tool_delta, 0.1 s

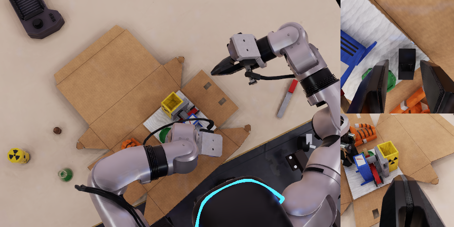R 101 779 267, -83 50 -26, -29 1 96, 0. L 26 896 111, 0 100 -1, -6 -1 -100, 36. Camera 918, 0 98 22, 100 0 0

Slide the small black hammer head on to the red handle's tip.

R500500500500500500501 L500501502500501500464
